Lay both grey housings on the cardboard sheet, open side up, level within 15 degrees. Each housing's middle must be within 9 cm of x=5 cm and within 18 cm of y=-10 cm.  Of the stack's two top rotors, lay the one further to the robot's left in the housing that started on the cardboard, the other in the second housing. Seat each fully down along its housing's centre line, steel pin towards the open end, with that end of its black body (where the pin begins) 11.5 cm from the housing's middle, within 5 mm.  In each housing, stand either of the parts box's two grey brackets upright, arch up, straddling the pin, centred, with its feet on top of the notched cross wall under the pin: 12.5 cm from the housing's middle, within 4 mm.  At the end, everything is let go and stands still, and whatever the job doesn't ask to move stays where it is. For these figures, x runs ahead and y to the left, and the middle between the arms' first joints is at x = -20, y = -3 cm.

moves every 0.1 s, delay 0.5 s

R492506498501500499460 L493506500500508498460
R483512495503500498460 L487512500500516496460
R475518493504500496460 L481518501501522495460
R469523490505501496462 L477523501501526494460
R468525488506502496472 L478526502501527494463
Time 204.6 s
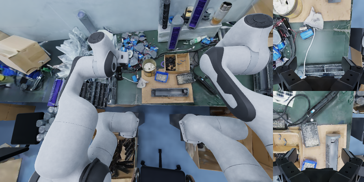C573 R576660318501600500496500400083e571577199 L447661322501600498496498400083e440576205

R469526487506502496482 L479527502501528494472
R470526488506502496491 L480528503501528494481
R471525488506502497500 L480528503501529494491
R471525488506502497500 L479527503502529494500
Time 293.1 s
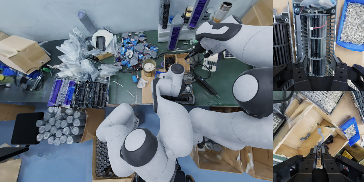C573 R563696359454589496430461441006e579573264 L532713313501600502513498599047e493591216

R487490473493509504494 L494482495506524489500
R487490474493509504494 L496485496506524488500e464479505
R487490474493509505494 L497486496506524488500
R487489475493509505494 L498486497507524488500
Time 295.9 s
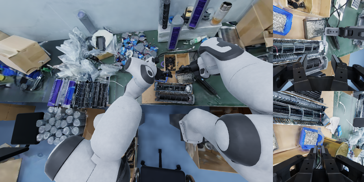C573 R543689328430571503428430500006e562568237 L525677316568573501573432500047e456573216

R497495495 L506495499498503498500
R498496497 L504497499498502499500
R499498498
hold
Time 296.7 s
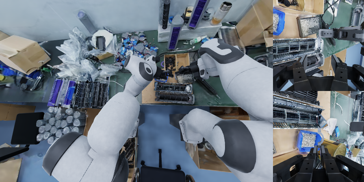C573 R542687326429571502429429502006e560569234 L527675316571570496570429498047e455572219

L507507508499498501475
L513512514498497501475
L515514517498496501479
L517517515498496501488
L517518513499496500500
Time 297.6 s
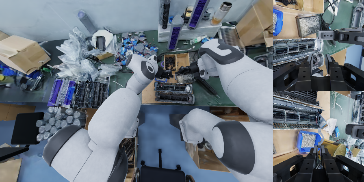C573 R542687326429571502429429502006e560569234 L530678317570571494571429499022e455570225

L509509508502497499500
L508509508502497499500
L508509508503497499500
L508510508503497500500
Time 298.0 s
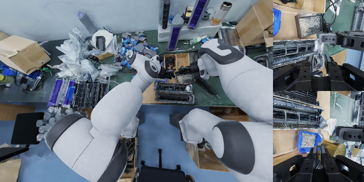C573 R542687326429571502429429502006e560569234 L533681317570571493571430501022e455570231

L509510507503497500500
L508509507502498500500
L505507507502498500500
L503505507503497500500
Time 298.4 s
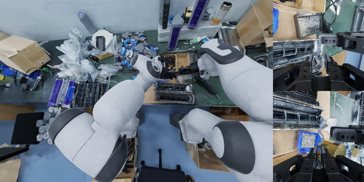C573 R541687326429571502429429502006e560569234 L535683317571571493571429501022e456569234

L502504508503497500500
L502503507503497500500
L502503507503497500500
L501503505
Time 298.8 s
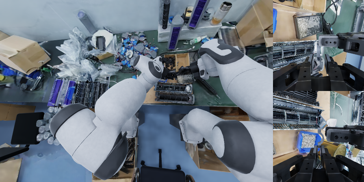C573 R541687326429571502429429502006e560569234 L537685317570571493571429501022e456569236

L500502504
L499501503
L499500502
hold
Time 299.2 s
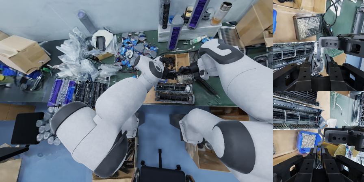C573 R541687326429571502429429502006e560569234 L537685318570571495571430501022e456569237

hold
hold
hold
L500500499500501500478
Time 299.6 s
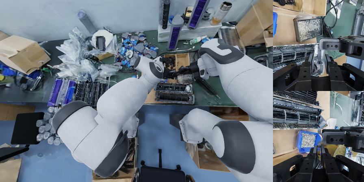C573 R541687326429571502430429502006e560569234 L537686319571571497571429501022e457569237

L500500499500500500478
L500500499500500500481
L500500499500500500491
hold
hold
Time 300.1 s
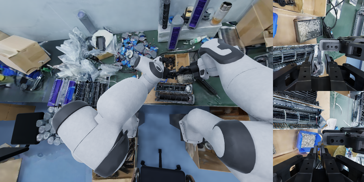C573 R541687326429570502430429502006e560569234 L537686319571571497571429501014e457569238

hold
hold
hold
hold
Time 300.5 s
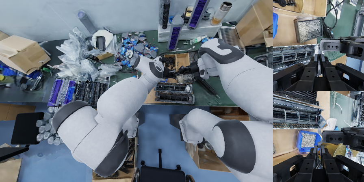C573 R541687326429570502430429502006e560569234 L537686319570571497571430501005e457569238

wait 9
R500500500500500500514
R500500500500500500512
R500500500500500500511
hold
L498499502
L497499503
L497499503
L497499503
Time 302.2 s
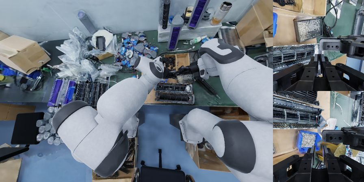C573 R542687326429570502430429502018e560569234 L538686319570571497571429500005e457569237

L497499503
L498500503
L498500502
R510490500
R520479499
R529477505502495497500 L495495499
R534477509504490495500 L490490499
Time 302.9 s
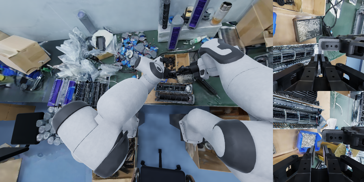C573 R542687326429570502430429502018e560569234 L538685319571571497571429501005e457569237

R528489515507484492500 L483489497499501502496
R521501519508481491500 L477490494500501505496
R514512522509478490500 L473501486500502510496
R512519526509478489500 L472510479500502514496
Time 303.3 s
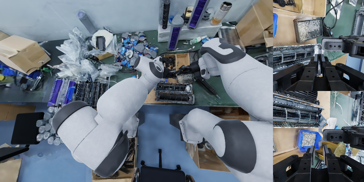C573 R545685327430571503429430500018e560569234 L537685319571571497571429501005e457569237

R511523528509477488500 L473518473500502517496
R510523529509477488500 L474522471501502518496
R509523530510477488500 L475525470501502519496
R509522531510477489500 L475526471502502520496
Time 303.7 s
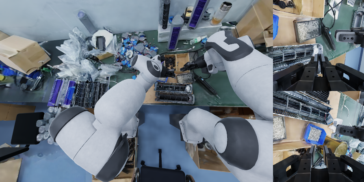C573 R552683333438578499423439479018e562568237 L533682319569572497572431500005e457570231

R509522531510477488500 L475526472503502521496
R509522531510477488500 L475526474504501521496
R509522531510477488500 L475525476505501521496
R509522531510477488500 L474525477505501521496
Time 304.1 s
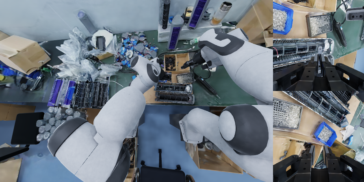C573 R555689340448585496423451459018e566568245 L527687313560580494580440498005e458571225

R509522531510478489500 L474525478505501521496
R509522531511478489500 L474525479505501520496
R509520530510479489500 L476523480506502519496
R508518527509481490500 L478520483506502517496
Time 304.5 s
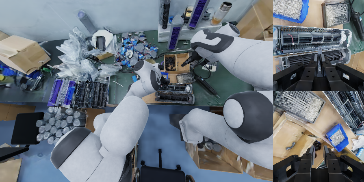C573 R557695348460591496430466437018e570569253 L521694305545589492589454496005e459573218

R507515524507484492500 L481517486506501515496
R505510517505489495500 L487512493506500511496
R505509515504491495500 L489510495505500509496
R506507513504492495500 L490509496505501508496
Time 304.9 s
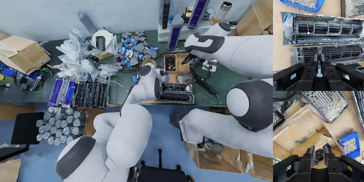C573 R560701356471596499442482420018e573571260 L515701297529595492595471494005e461575212

R505507512504493495500 L490509496505501508496e502505490
R505506512503493496500 L490508496505501508496e502506489
R505506511503494496500 L490508496505501508496
R506506512503494496500 L490507497505501508496
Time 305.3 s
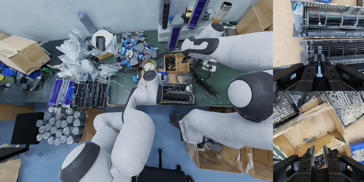C573 R561704361478597502453492412018e576573265 L511705293518598493598481492005e462578208

R506506511503494496500 L490507498504500508496
R506505509502495497500 L492505499504500506496
R505504507501497498500 L494504501503500505496
R505503505 L495503502503500504496
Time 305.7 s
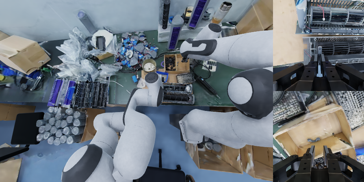C573 R561706363481598505459496409018e576574267 L509707291514599493599486491005e462579206

R506502505 L496502502503500503496
R506501504 L496502502503500503496
R506501504 L496502502503500503496
R504501503 L497502502503500503496
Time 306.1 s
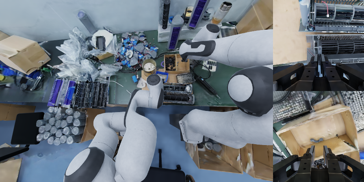C573 R561707365482598506462499407018e577574269 L508708290511599494599489490005e463579204

R502501502 L499501502503500502496
hold
hold
hold
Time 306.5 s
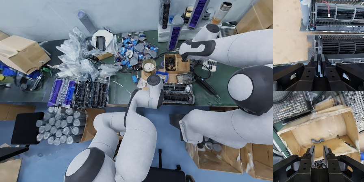C573 R562707365483598506463499407018e577575269 L508708290509599495599490490005e463580204

hold
hold
hold
hold
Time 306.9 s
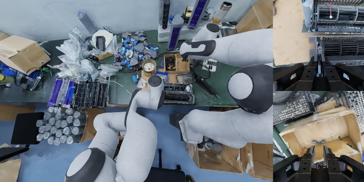C573 R563708366484598506464499407018e578575270 L507709291507600497599492490005e463580204

hold
hold
R499503500500498499531 L500503500
R498507501501496498531 L500506500
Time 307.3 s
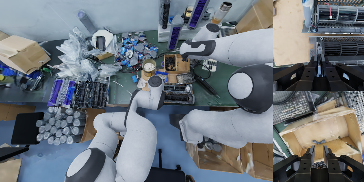C573 R563708366483598506464499407018e578575270 L507709290507600497599493490005e463580204

R496511501501494498528 L500509500
R495514501501493498519 L501511499
R495515501500492498510 L502513498
R496513501500494498500 L503511499
R497512502500493498500 L503510500497499498496
